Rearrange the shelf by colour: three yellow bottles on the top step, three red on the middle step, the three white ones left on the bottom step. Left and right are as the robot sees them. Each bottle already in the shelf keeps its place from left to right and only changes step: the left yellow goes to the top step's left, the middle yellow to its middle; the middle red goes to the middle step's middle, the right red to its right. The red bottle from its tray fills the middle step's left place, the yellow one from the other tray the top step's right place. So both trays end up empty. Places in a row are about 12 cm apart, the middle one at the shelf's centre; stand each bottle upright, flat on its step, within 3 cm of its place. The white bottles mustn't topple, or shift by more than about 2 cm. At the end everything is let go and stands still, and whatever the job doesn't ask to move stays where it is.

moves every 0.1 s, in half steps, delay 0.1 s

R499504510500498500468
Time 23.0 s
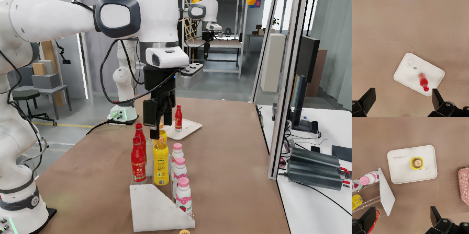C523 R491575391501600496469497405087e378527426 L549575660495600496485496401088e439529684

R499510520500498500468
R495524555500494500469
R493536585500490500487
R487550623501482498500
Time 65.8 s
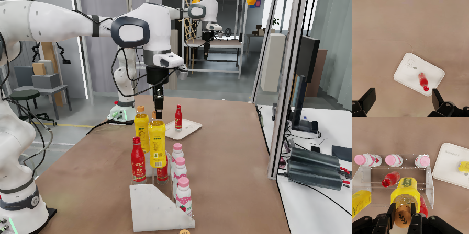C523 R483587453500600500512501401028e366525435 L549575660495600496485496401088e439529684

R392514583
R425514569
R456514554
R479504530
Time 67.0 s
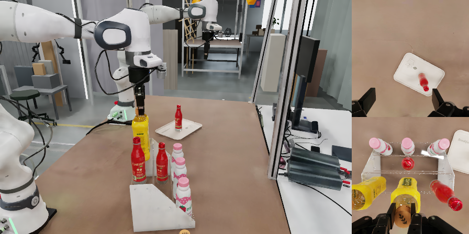C523 R468590468501600500511500401028e352524436 L549575660495600496485496401088e439529684

hold
hold
hold
hold
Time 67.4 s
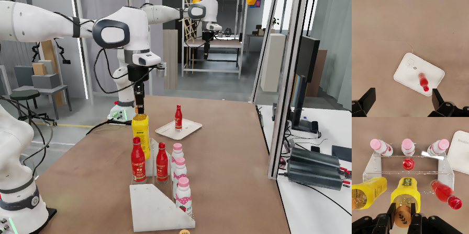C523 R467589468501600500511500401028e351524436 L549575660495600496485496401088e439529684

hold
hold
hold
hold
hold
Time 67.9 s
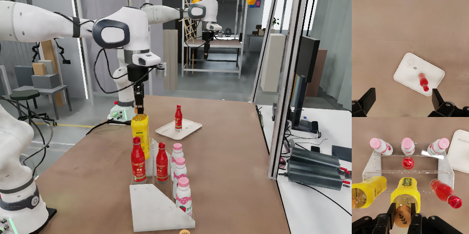C523 R467590468501600500511500401028e351524436 L549575660495600496485496401088e439529684

hold
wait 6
R508504502499498502490
R514512502
R514526502
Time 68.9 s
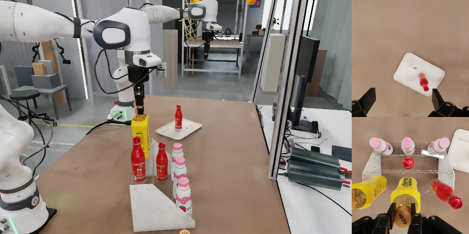C523 R467590468500600500511500401028e352524436 L549575660495600496485496401088e439529684

R514536502
R512542501
R508544500
R504540499
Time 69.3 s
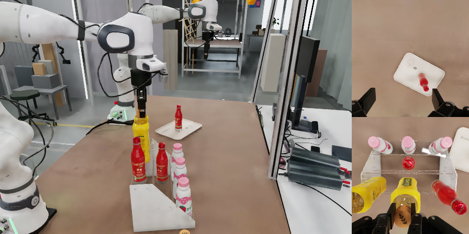C523 R469594469498600500511501401028e355524436 L549575660495600496485496401088e439529684

R501534498
R501524496
R501518496
R501512496499498496526
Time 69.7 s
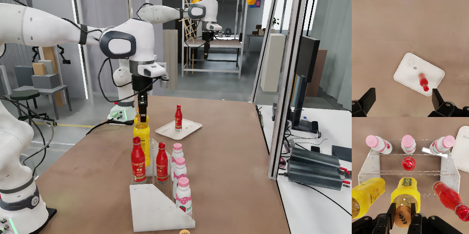C523 R469599469497600500511501401028e356524436 L549575660495600496485496401088e439529684

R501510496499498496526
R499492496499498496526
R500474494499498496517
R500450485
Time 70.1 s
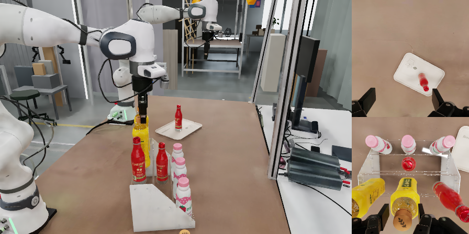C523 R469599469498600500511501401053e356524436 L549575660495600496485496401088e439529684

R496428476
R493426444499500498513
R492430415497500497513
R489466387497498497511
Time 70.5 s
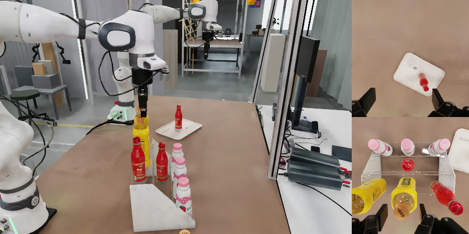C523 R470592468498600501510501400055e355524436 L549575660495600496485496401088e439529684

R488500370
R481536372495498496500
R475564379494498498500
R474564404493496496500
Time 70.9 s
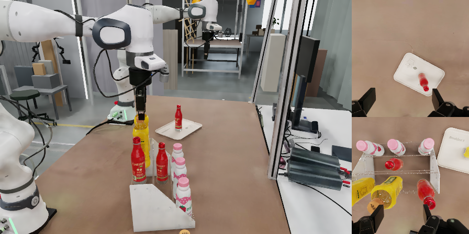C523 R470589451498600503507503400067e353524434 L549575660495600496485496401088e439529684

R477556423491496494500
R479532447489494493500
R483514462489494493500
R485504471491492494500
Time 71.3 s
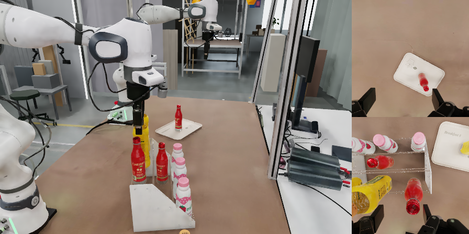C523 R469597443497600504506504400067e352524433 L549575660495600496485496401088e439529684

R488500474492492492500
R488500474491492494500
R488502474491494494500
R488502476493496494500
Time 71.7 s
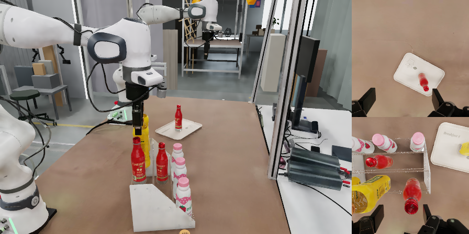C523 R468597442498600503507503400067e350524433 L549575660495600496485496401088e439529684

R490500485495496495500
R494500492
hold
hold
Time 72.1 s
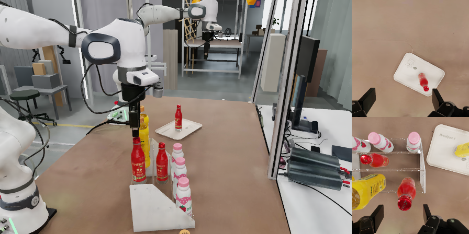C523 R467597440500600500509500400067e347524433 L549575660495600496485496401088e439529684

R506502502
R506502502
R506502500
R506502502
R506502502
R506502502
R506500502
R506500502
R506500502
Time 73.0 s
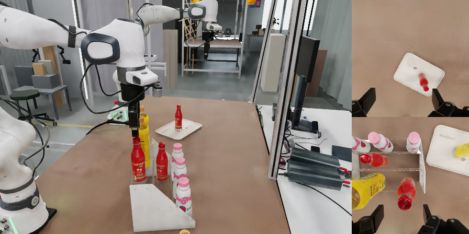C523 R466598440501600500510500400067e346524434 L549575660495600496485496401088e439529684

R506498502
R504496501
R504496501
hold
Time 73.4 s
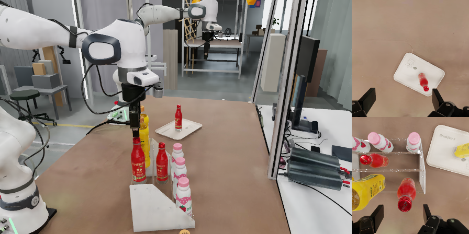C523 R467598440500600500510500400067e347524434 L549575660495600496485496401088e439529684

hold
hold
R496500501
R496500501
R496508501 L496504499500502500468
